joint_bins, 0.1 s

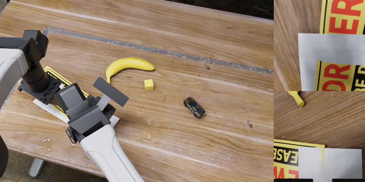R joints 49 154 145 -53 20 65, 418 198 40, 56 13 -82, -27 -91 -32, 0. L joints 12 138 121 -71 -2 -61, 456 310 40, 4 4 -100, 96 -29 2, 0. Camera 161 -11 750, 49 13 -86, 25 -97 0

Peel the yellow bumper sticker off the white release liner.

128 127 124 130 128 128 0 129 135 141 125 129 131 0
